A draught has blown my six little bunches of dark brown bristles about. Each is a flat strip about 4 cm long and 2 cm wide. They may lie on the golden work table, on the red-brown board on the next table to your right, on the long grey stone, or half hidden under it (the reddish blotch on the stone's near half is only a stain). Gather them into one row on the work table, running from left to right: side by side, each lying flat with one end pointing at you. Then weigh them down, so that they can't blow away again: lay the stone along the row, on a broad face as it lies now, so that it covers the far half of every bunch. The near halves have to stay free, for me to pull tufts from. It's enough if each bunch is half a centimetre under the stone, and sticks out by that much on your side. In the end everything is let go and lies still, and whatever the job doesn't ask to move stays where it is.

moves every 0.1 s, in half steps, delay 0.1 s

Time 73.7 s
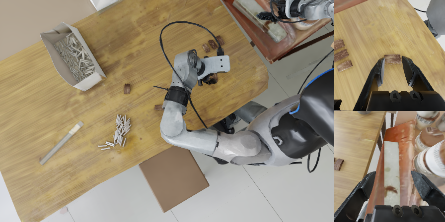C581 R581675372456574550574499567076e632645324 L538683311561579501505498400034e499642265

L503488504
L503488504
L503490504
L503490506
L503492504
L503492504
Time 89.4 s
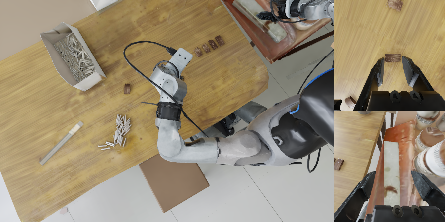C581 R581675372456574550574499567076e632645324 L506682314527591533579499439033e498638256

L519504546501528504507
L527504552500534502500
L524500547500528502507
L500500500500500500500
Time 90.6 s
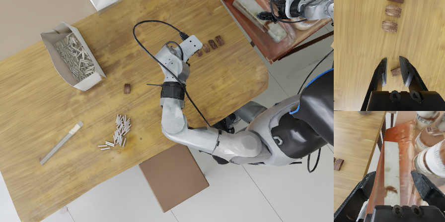C581 R581675372456574550574499567076e632645324 L511684324533591526565498424023e500640268

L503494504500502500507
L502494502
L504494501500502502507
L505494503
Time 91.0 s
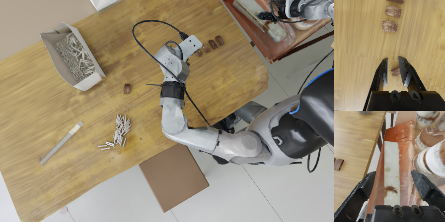C581 R581675372456574550574499567076e632645324 L511684324534591526565497424020e500640268

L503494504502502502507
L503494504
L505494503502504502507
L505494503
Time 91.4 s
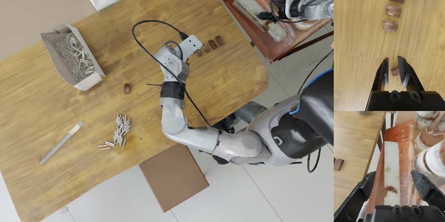C581 R581675372456574550574499567076e632645324 L511684324534591526565497424016e500640268

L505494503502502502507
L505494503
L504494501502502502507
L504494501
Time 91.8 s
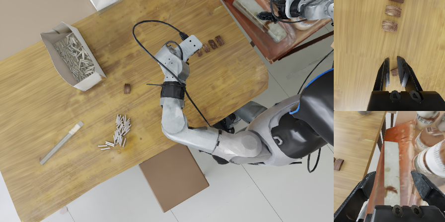C581 R581675372456574550574499567076e632645324 L511684324533591525565497424013e500640268

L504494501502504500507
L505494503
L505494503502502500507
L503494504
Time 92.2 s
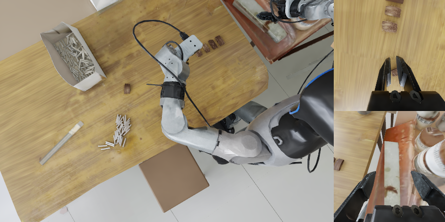C581 R581675372456574550574499567076e632645324 L511684324533591526565498424010e500640268

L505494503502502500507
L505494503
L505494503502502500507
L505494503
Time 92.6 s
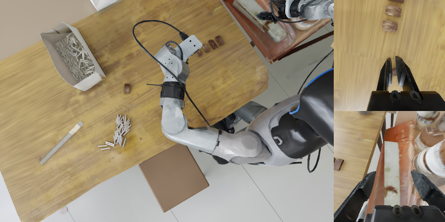C581 R581675372456574550574499567076e632645324 L511684324533591526565498424006e500640268

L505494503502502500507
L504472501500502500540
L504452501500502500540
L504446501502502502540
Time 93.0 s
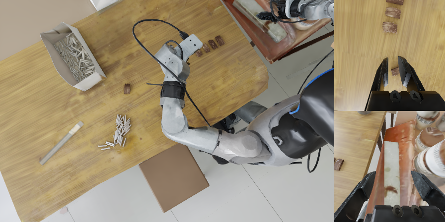C581 R581675372456574550574499567076e632645324 L511682324533591526564498424027e500639268

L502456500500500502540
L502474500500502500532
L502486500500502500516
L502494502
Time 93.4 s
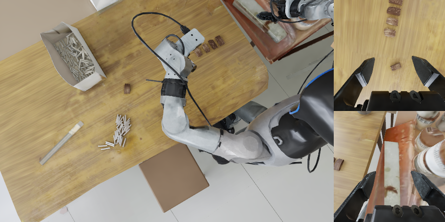C581 R581675372456574550574499567076e632645324 L511675324533591526565498424079e501636268

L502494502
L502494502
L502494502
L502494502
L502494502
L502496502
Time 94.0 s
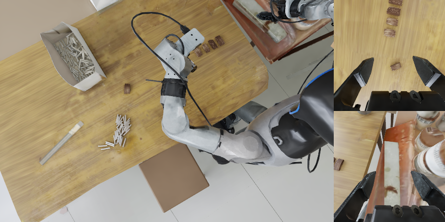C581 R581675372456574550574499567076e632645324 L511675324533591526565498424081e501636268

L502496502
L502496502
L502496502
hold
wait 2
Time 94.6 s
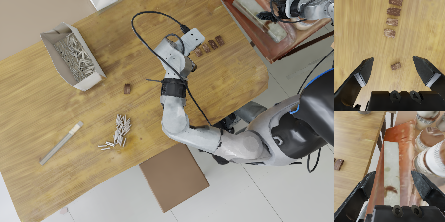C581 R581675372456574550574499567076e632645324 L511675325533591526565499424081e501635268

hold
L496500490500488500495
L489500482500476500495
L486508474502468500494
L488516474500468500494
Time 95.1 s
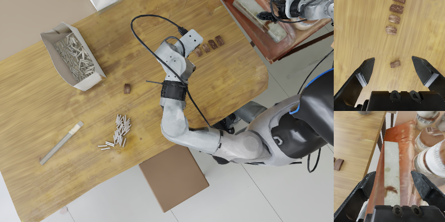C581 R581675372456574550574499567076e632645324 L510675323530591529571499430077e500635266

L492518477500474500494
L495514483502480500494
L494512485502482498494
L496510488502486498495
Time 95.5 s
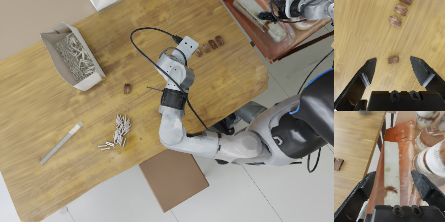C581 R581675372456574550574499567076e632645324 L508678319524591533581500442068e499637262

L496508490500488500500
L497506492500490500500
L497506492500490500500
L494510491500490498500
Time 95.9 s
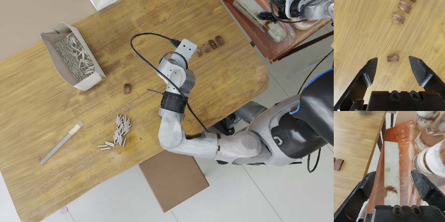C581 R581675372456574550574499567076e632645324 L507679317521591535585501447065e498638260

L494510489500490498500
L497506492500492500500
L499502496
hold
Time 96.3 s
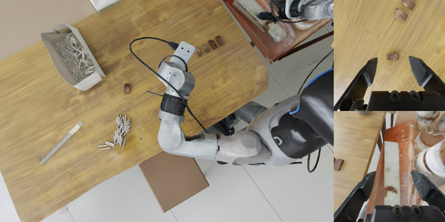C581 R581675372456574550574499567076e632645324 L506680316519591536588501452065e498639259

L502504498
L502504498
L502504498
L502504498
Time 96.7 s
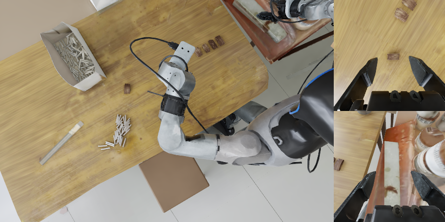C581 R581675372456574550574499567076e632645324 L506680316519591537588501452065e498639259

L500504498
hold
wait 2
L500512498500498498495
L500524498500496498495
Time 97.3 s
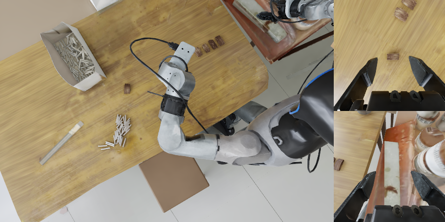C581 R581675372456574550574499567076e632645324 L506681316519591536588500452064e498639259

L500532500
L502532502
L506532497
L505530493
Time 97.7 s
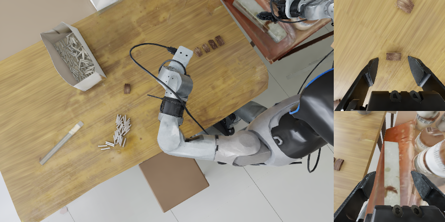C581 R581675372456574550574499567076e632645324 L506687315519591536589499454060e498642258

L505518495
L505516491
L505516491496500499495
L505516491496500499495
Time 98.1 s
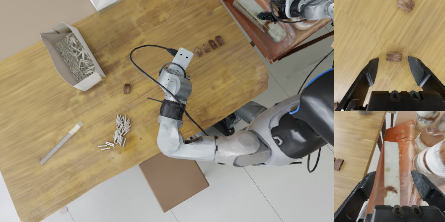C581 R581675372456574550574499567076e632645324 L506687315519590539589501454059e498644256

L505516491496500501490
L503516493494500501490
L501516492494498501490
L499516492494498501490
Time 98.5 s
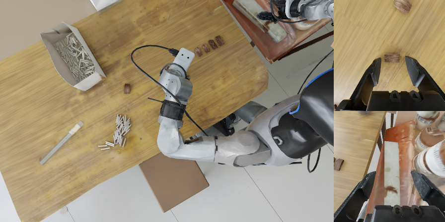C581 R581675372456574550574499567076e632645324 L507687315520590539588501453047e498644256

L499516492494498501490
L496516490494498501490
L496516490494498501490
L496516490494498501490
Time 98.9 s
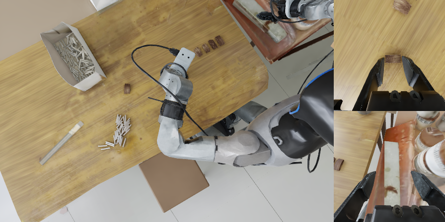C581 R581675372456574550574499567076e632645324 L507687316520590539588501452035e498644257

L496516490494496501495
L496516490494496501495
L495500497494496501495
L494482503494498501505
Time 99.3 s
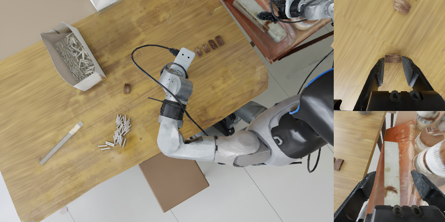C581 R581675372456574550574499567076e632645324 L507687316520590539588501453034e498644257

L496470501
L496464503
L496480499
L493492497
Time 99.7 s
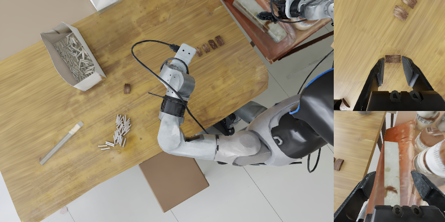C581 R581675372456574550574499567076e632645324 L507682316520591537588500453034e498641259

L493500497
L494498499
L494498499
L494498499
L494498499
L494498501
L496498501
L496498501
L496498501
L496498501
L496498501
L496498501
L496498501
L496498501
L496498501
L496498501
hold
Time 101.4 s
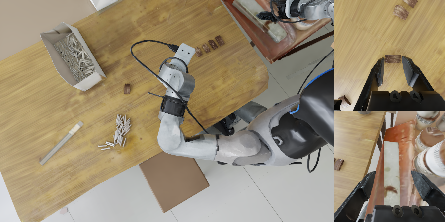C581 R581675372456574550574499567076e632645324 L507682316520591537589500453034e498640259

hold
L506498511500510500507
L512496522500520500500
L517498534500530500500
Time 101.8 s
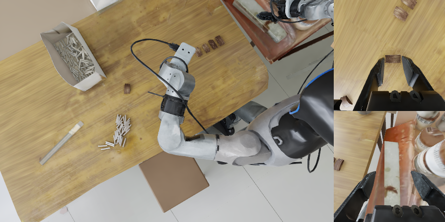C581 R581675372456574550574499567076e632645324 L507681317520591537587500451034e498640260

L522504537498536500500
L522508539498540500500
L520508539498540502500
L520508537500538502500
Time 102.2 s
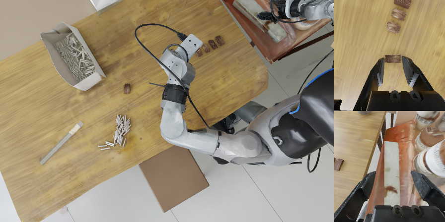C581 R581675372456574550574499567076e632645324 L512681324529591531574500433034e500639267

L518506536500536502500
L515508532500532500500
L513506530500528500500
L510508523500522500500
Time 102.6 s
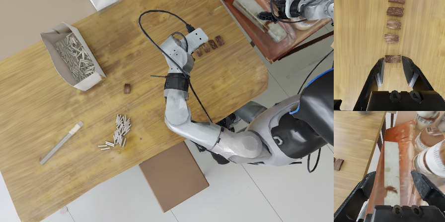C581 R581675372456574550574499567076e632645324 L515683330534591524558500419034e503640274

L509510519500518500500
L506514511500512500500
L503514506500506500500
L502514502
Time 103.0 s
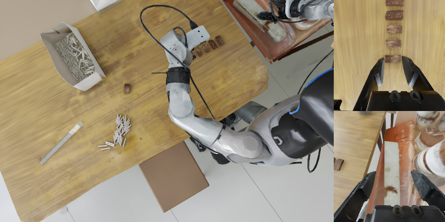C581 R581675372456574550574499567076e632645324 L516685333537591521550500413034e505641278

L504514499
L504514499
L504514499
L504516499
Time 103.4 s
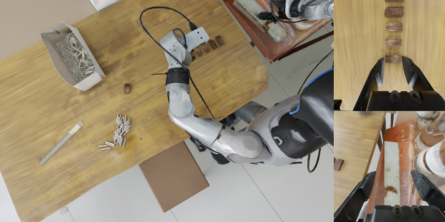C581 R581675372456574550574499567076e632645324 L516687333537591521550500413034e505642278

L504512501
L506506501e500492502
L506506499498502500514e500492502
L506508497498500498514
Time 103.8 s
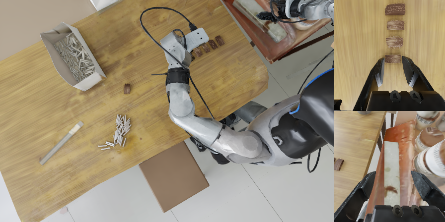C581 R581675372456574550574499567076e632645324 L516687334536591522549501413037e505642278

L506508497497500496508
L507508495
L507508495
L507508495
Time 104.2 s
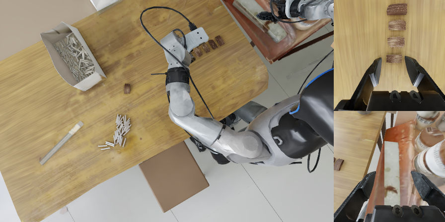C581 R581675372456574550574499567076e632645324 L516687334535591522550502413047e505641278

L507508495
L507508495
L507508495
L507508495
L507508495
L505508495
L505508495
L505506495
L507490495
L507474495
L479470485501488494500
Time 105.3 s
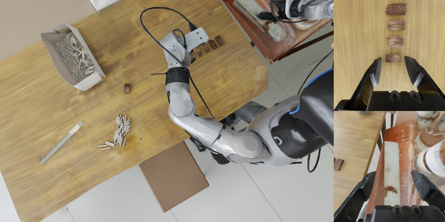C581 R581675373456574550574499567076e632645324 L516687333536591521550500413047e505641277

L454468475507478491500
L465478481507482491500
L469484481508482489500
L458488476510476488500
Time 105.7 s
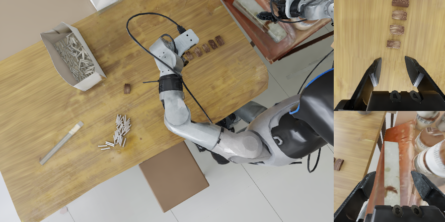C581 R581675373456574550574499567076e632645324 L508683329536589526560500420047e502639272

L460490478510478488500
L460488480510478488500
L452488475512474488500
L456488479513478490500
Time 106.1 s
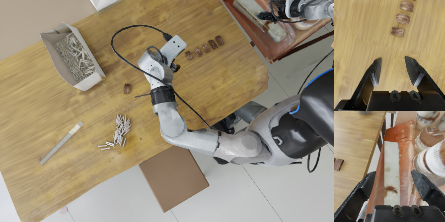C581 R581675373456574550574499567076e632645324 L499682324536586536571499430047e499640264

L456488481513478492500
L448488478515474492500
L452490479513476492500
L450490480515476492500
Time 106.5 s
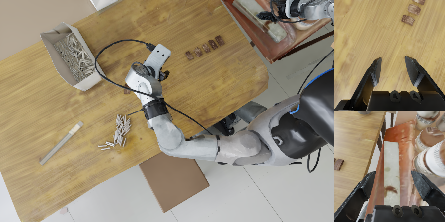C581 R581675373456574550574499567076e632645324 L490682318533582546582499442047e498640257

L444488477517472491500
L450490478513474492500
L448488480515474494500
L439490475517472493500
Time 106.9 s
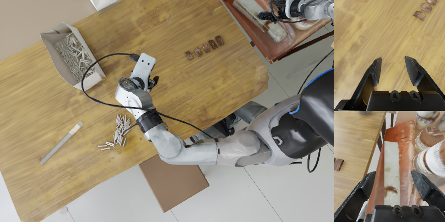C581 R581675373456574550574499567076e632645324 L481681314528578556590499456047e497640252

L446490476515474496500
L448488480515476496500
L452490479514478496500
L452492477512476496500
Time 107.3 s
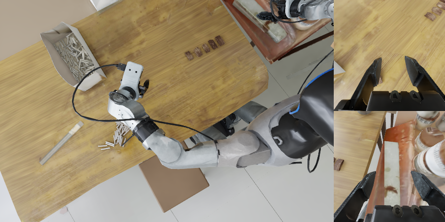C581 R581675373456574550574499567076e632645324 L472681309521573565595500469047e497641249

L458492480512480498500
L465492485510484498500
L470494487508486499500
L476494490508488499500
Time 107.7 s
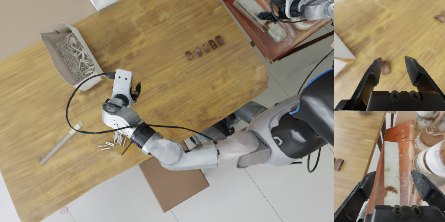C581 R581675373456574550574499567076e632645324 L465680306514570570598500480047e497642248

L485496492506492497500
L487498494506494499500
L487498492504494499500
L487496494506494499500
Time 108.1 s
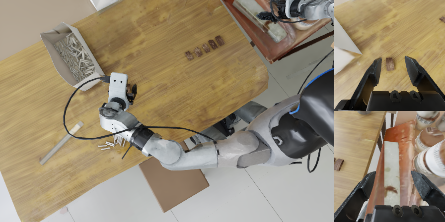C581 R581675373456574550574499567076e632645324 L462680305511568572599501485047e497642248

L487498492504492497500
L489498494504494497500
L493500497
L496500499
